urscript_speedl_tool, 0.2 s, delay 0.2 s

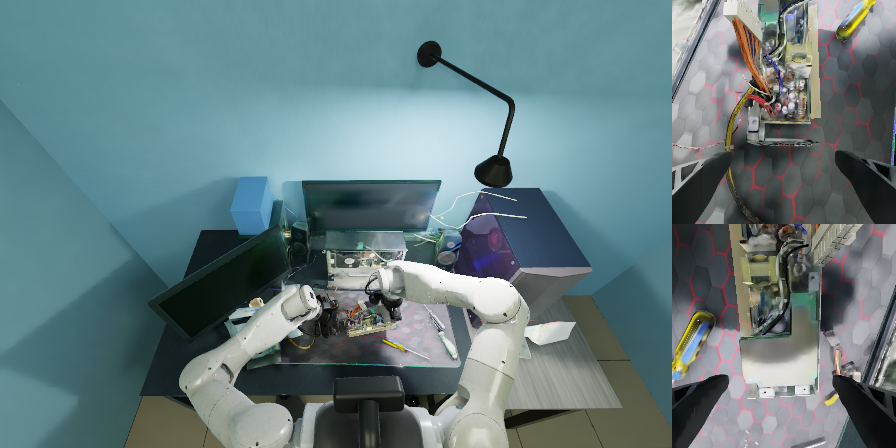R 203 1070 489, 6 100 3, -16 -2 99, 82. L -21 1079 446, 43 89 11, 22 1 -97, 82. Camera 1165, -1 76 65, 100 1 0

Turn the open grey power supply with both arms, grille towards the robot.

speedl(in_tool([0.009, 0.004, 0.007, 0.02, -0.05, -0.03]), a=5) # right
rq_move(0) # right
speedl(in_tool([0.003, 0.000, 0.009, 0.01, 0.00, 0.00]), a=5) # left
rq_move(0) # left
